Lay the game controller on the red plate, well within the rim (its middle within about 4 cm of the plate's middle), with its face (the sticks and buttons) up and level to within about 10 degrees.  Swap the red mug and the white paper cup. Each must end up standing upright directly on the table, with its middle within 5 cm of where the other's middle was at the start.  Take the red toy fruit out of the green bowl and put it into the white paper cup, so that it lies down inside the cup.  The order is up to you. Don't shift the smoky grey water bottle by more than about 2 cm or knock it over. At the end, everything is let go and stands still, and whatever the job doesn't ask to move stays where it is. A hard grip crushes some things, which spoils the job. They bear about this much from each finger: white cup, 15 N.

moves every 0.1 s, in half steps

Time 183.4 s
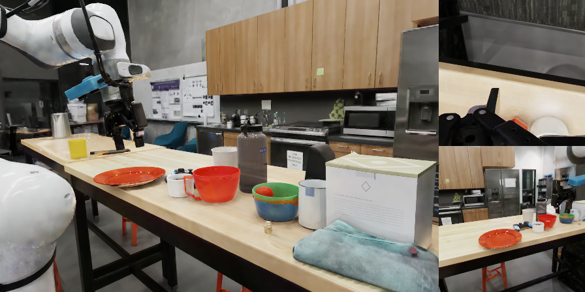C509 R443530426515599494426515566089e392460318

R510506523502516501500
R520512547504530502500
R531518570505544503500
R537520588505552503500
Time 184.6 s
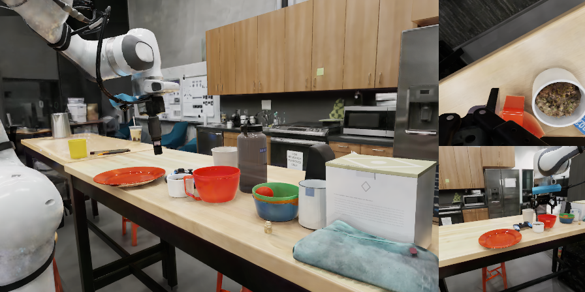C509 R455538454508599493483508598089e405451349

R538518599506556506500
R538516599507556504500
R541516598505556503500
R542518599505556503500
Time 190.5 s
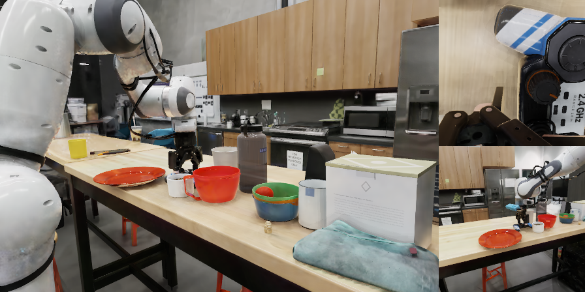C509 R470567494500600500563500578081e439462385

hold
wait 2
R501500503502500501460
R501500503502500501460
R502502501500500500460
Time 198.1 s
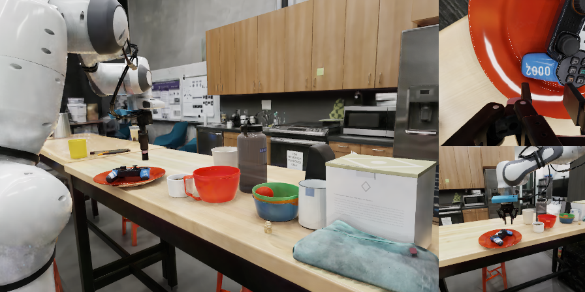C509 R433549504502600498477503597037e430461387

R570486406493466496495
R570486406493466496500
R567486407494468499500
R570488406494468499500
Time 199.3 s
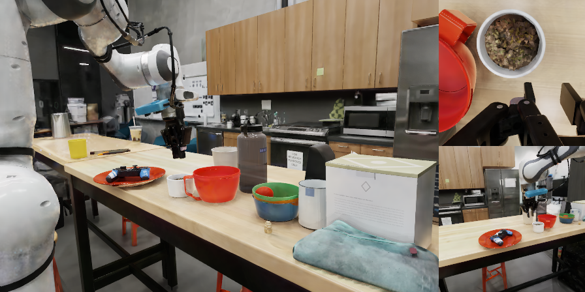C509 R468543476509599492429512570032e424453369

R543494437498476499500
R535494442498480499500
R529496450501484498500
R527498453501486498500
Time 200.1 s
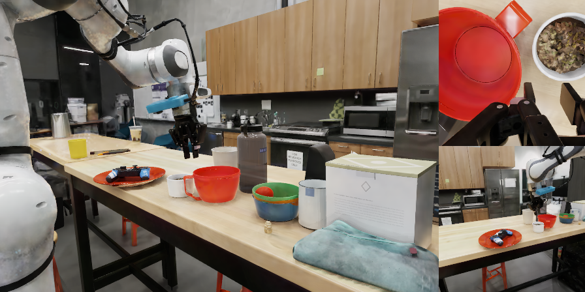C509 R477542466511599490418514556032e422452365

R516500470504492497500
R518500471504494497500
R515500472504494497500
R509500475
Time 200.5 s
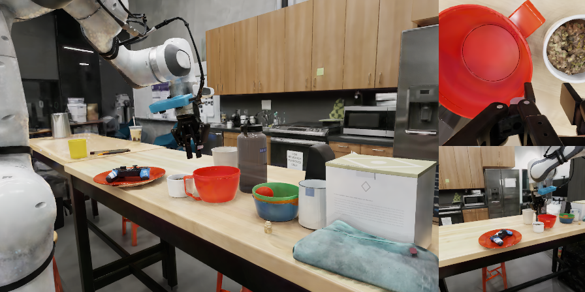C509 R480542465511599491416514553032e422452364

R505502478
R503502481
R502502483
R502502483
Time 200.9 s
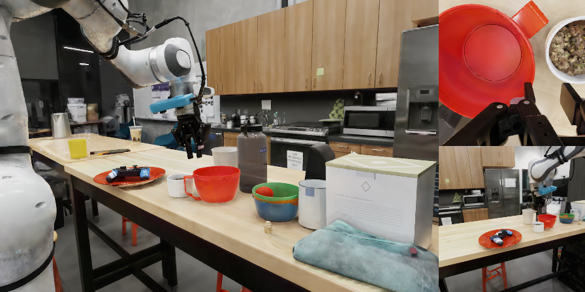C509 R480542464511599491416514552032e421451364

R502502483
R499502484
R497500489
R496500495
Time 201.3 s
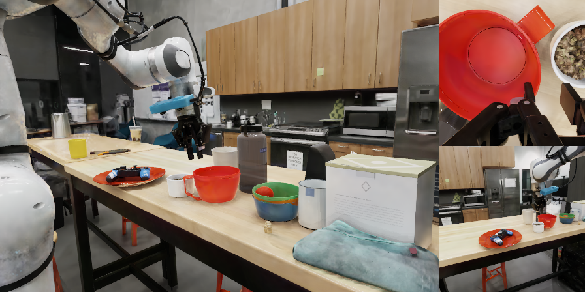C509 R481542462512599492416515553032e420451362

R496500500
hold
R500502504
R501500503
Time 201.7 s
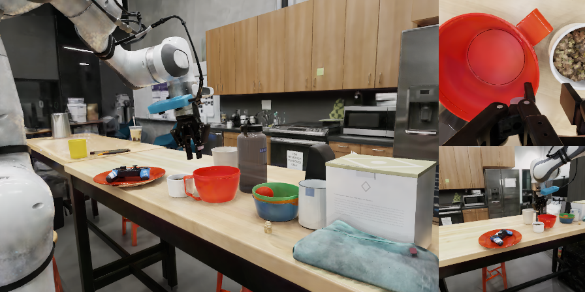C509 R480542462512599493416515553032e419451362

R503500504
R503500504
R500500504
R500500504
R500500504
R500500504
R505518498
R511534492
R512548490
R512554490
R509550491
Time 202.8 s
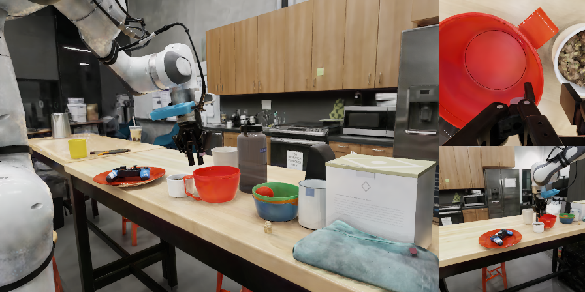C509 R481547461511599493416513553032e420451363

R506534492
R506526492
R506522492
R509522491
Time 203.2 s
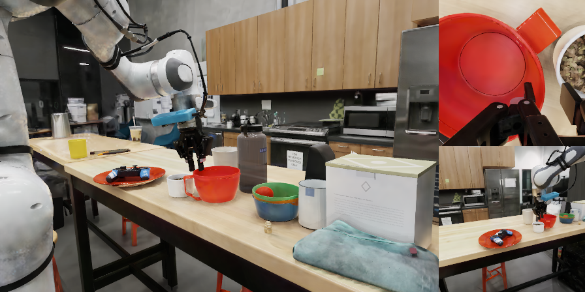C509 R481551461511599493416513553032e421451364

R509524491
R509524491
R509526491
R509520491497500496468
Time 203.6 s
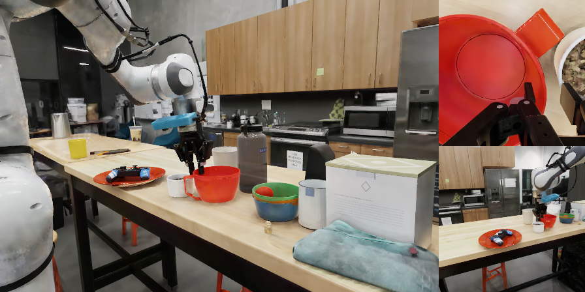C509 R481554461510599493416512553030e422451364

R511514492497500496468
R510508494497500496472
R510504494497500496481
R510504494498500495491
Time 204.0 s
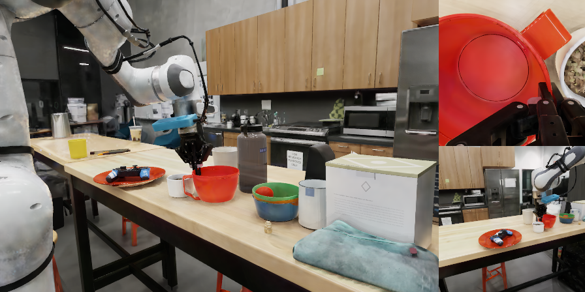C509 R481555461510599493416512553005e422452364

R508504493497500496495
R507506495497500496495
R505504496499502497495
R501504498
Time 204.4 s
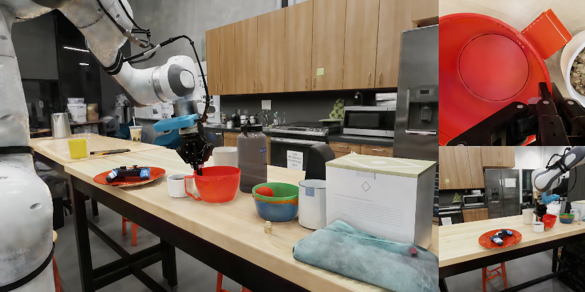C509 R482555460511599492416514552005e422452364

hold
hold
hold
hold
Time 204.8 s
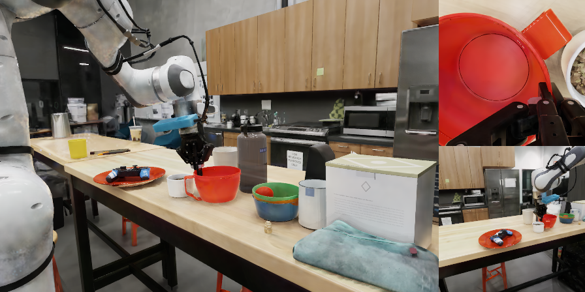C509 R483555460512599492416514553005e422452364

hold
hold
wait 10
R495456502500498500495
R492408507
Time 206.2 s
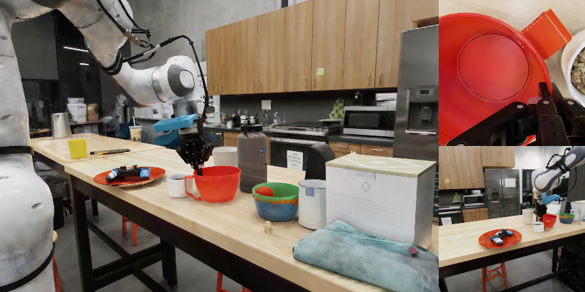C509 R483554460512599492416514553005e422451364

R482364522500492500495
R471328534499486502495
R471356530498486504495
R461360540497482505495
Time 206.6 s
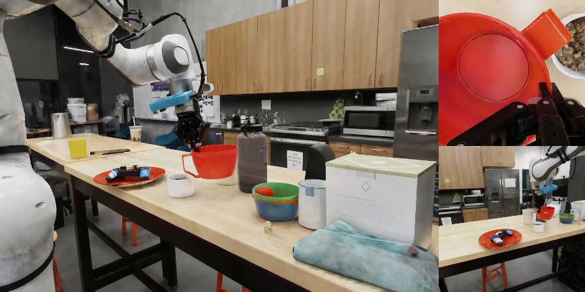C509 R481537465515599494415516551005e420451362

R453366550496478507495
R443390565496472507495
R438412578496468507495
R437438584496466507495
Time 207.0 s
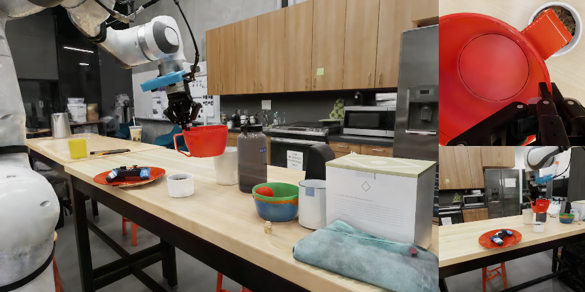C509 R473524473516599496411516542005e420451364

R455460564494474508495
R462470564494474506495
R460474567493472505495
R454474575494468503495
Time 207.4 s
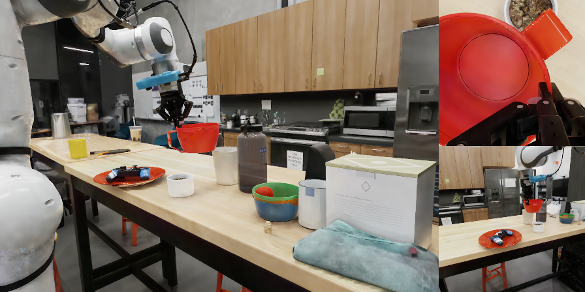C509 R466523483515599497406515531005e423453369

R458472562494472503495
R457482563495472504495
R459492564495472504495
R455500571494470503495
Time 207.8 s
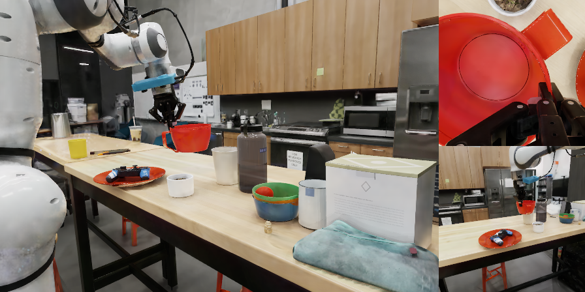C509 R459525493516599499403516520005e426455375

R466496556495474504495
R473514547495478504495
R482532538495482504495
R485548537498482504495
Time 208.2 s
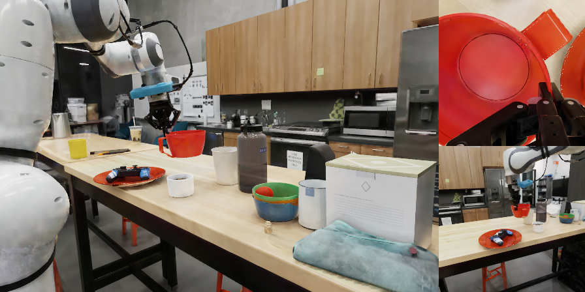C509 R454532499515599498402515512005e429458381

R487536534499484502495
R490544528499486502495
R491548520500488500495
R494550515500490500495
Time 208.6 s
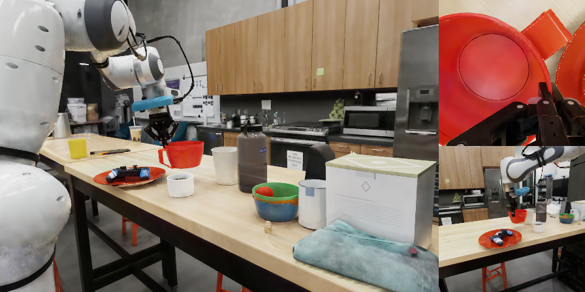C509 R452542503514599498401514508005e431460386

R494538511500490500495
R498530508500492500495
R499520506
R502514505
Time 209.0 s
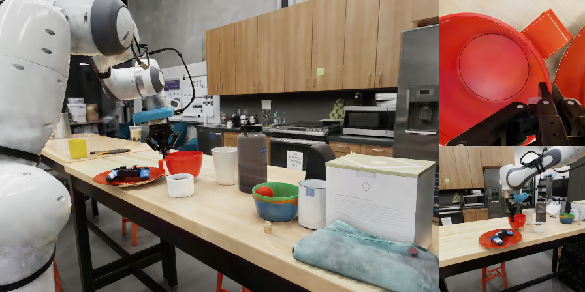C509 R451551504514599498401514505005e432462388

R502506505
R503500504
R503498504
R505496503
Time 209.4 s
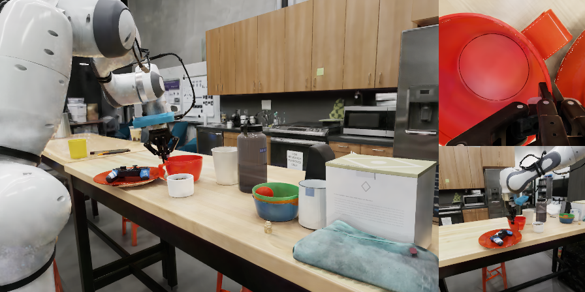C509 R451555504514599498401514504005e433462388

R505496503
R505498503
R505502503
R506502501
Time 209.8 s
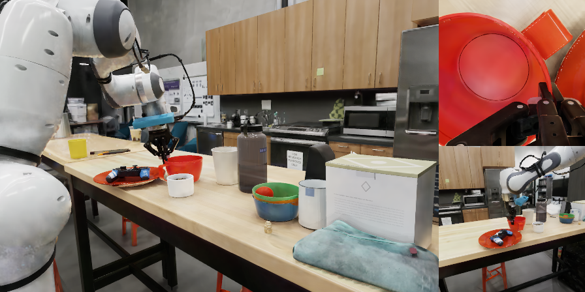C509 R451555504514599498401514504005e433462389

R504502500
R504502500500500500527
R504502500500500500527
R504500500500500500525
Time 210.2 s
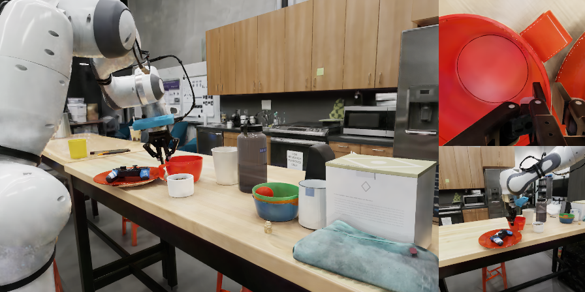C509 R451557504514599498401514503020e433462389

R506492501500500500516
R505486503503500499507
R505484503
R504484502
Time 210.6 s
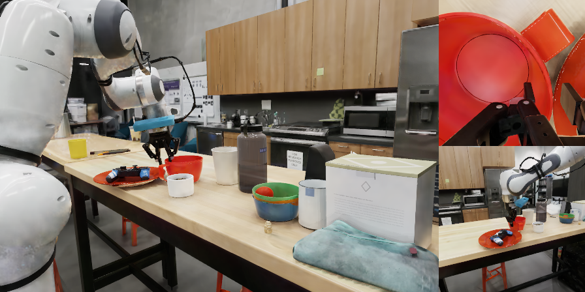C509 R451557505514599499401514503032e433462389

R504486500
R504490497
R502494496
R502498496
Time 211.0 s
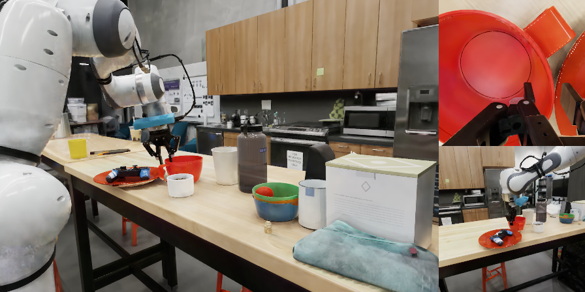C509 R451555505515599500401515504032e433462388

R500502496
R500502496
R498502495
R497502496
R497502496
R497502496
R497502496
R497502496
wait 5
R500454500
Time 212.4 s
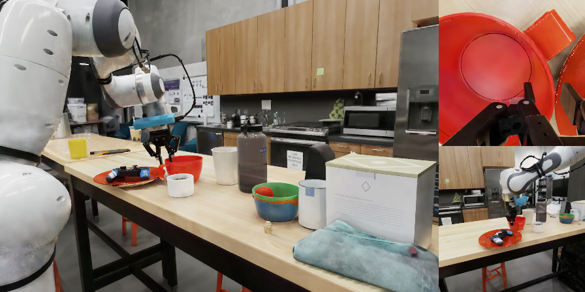C509 R452555504515599499401515503032e433462388

R500408500
R535388494500502504524
R567384488501504507524
R591414482502506510520
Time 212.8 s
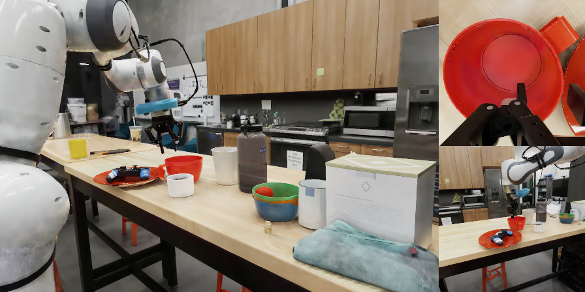C509 R455543503514599499401514504044e432460385

R600446483502506510511
R596470485502506510500
R565486493500504509500
R561486496502504510500
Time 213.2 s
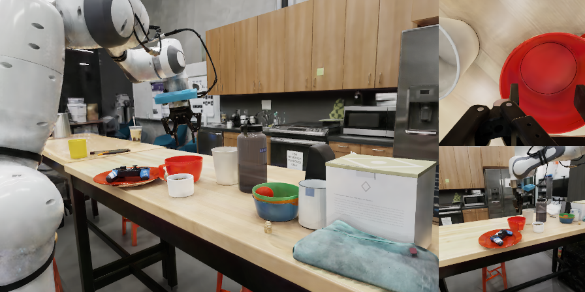C509 R471536498511599498401511507056e435460383

R564484498502504510500
R579482496502504510500
R565488501502504510500
R569492502502504510500
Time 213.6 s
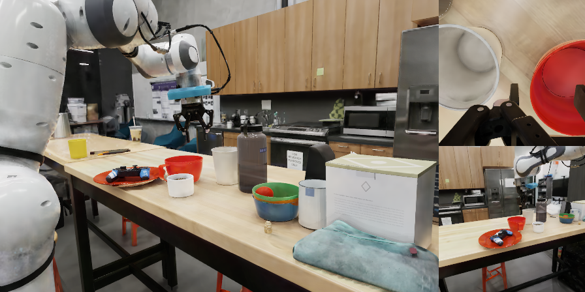C509 R481533495508600498401508509056e437460382

R573496503502504510500
R579496501502504510500
R566498503502504510500
R560500507502504510500
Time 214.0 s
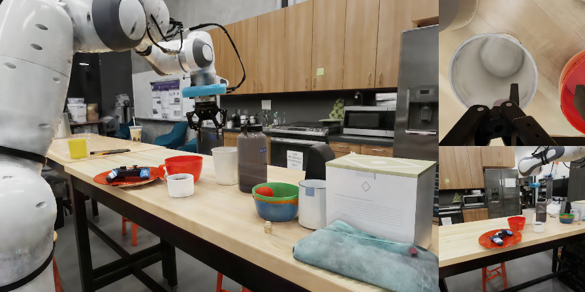C509 R492533492505600498401505511056e441462383

R552500509503502508500
R545500510503502508500
R540500510503502508500
R536500510503502508500
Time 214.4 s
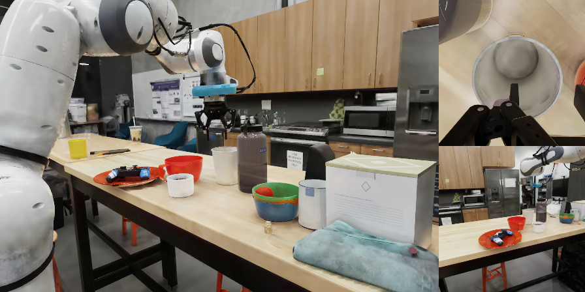C509 R498533491503600498401503511056e444463384

R530500511502502505500
R526502511502502505500
R523502512
R523502512
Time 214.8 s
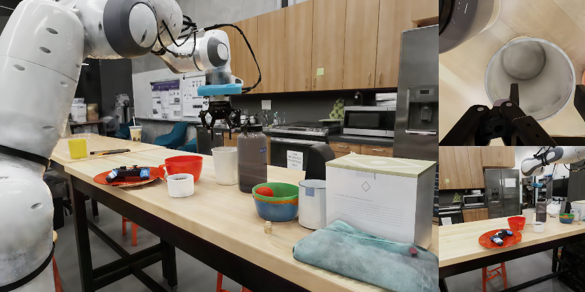C509 R502533490502600498401502512056e446464385

R524502510
R519502512
R514502512
R509502514
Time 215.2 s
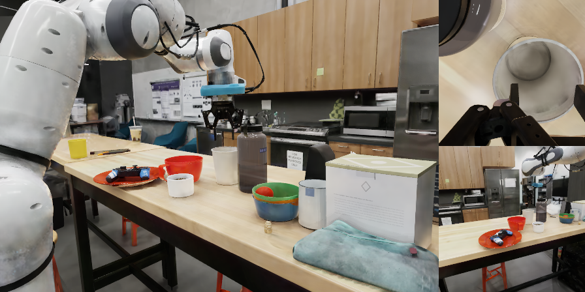C509 R504533490501600498401502512056e447465385

R506502514
R506502514
R506502514
R505502512
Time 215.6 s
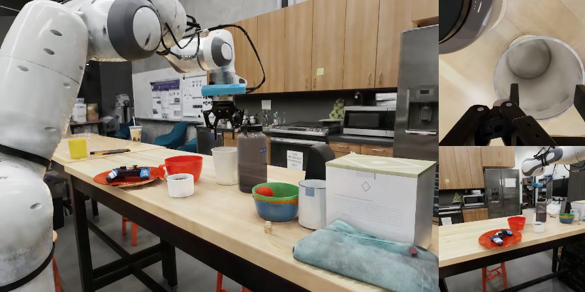C509 R504533491501600499401501512056e447465386

R503502511
R501502507
R497500505
hold
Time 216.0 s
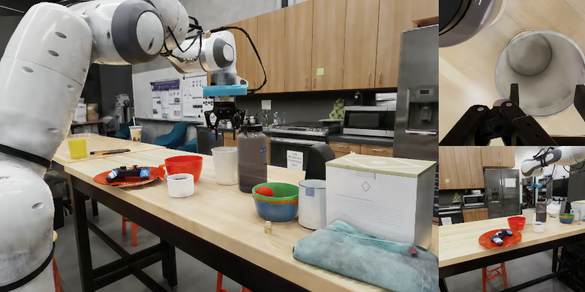C509 R505533492500600499401500512056e448466387

hold
R499498497
R500498496
R500500496
R500498496
R500498496
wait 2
R501512494
R503524490
R503540490
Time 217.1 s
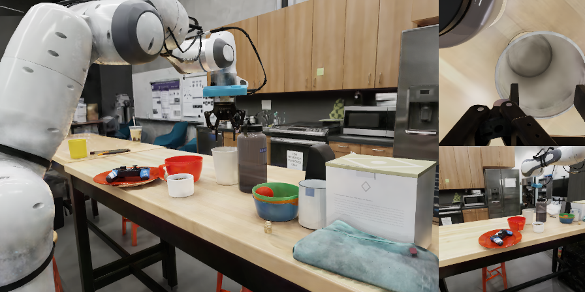C509 R505534492500600498401500512056e448467387

R501550494
R503556499
R502554501
R504544502
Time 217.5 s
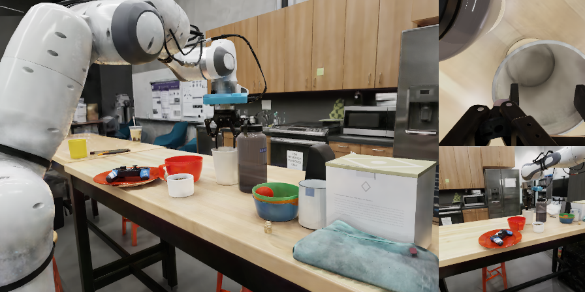C509 R505541491499600497401500512056e448467387

R503532504505500498509
R504524505505500498509
R504524505505500498507
R504526505
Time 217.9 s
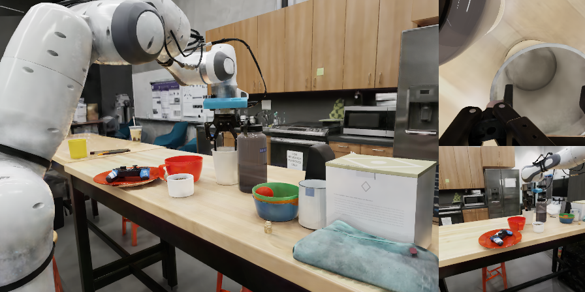C509 R505543490499600497401500512065e448467387

R504528505
R504530505
R504530505
R502534505
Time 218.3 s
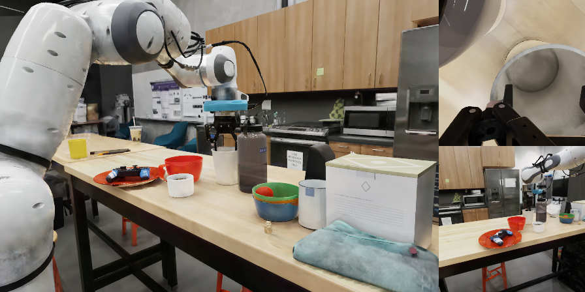C509 R505545491499600497401500512065e449467387

R503532504
R503530504
R501528503
R501526503
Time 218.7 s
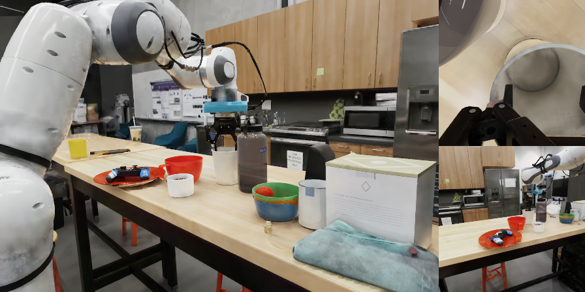C509 R505546491500600498401500512065e449467387

R502526501
R502526501
R502524501
R500522500
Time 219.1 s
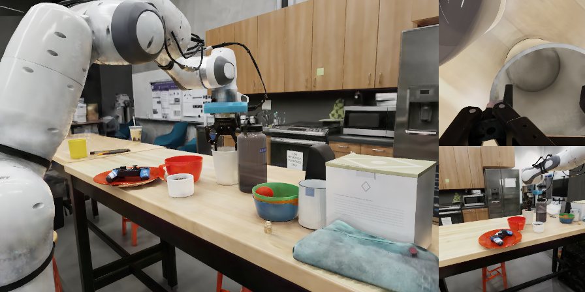C509 R505546491500600498401500512065e449467387

R500522500
R500522500
R500520500
R500520500
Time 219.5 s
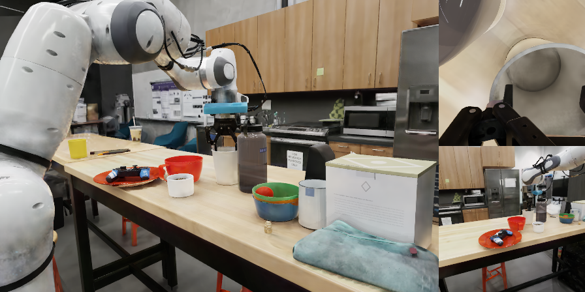C509 R505547491500600499401500512065e448466386

R500520500
R500518500
R500518500
R500518500
R500518500
R500518500
R500518500
R500518500
R500518500
R500518500
R500500500
R500484500
R500468500
R500452500
R500452500
R498456499
